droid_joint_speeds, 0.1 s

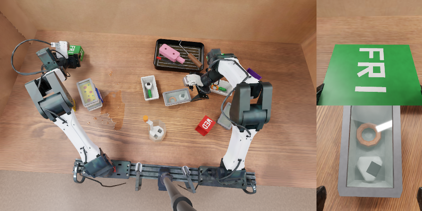R joints 9 125 94 -64 -34 -101, 374 -108 69, -14 55 -82, 96 27 2, 91. L joints 33 137 91 13 29 18, 557 518 57, 88 -1 -48, -1 -100 0, 81. Camera -19 39 858, 37 1 -93, 6 -100 1

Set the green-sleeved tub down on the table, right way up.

[-0.01, 0.01, 0.01, 0.00, 0.00, 0.00, 0.03, 0.00, 0.00, 0.00, 0.00, 0.00, 0.00, 0.58]
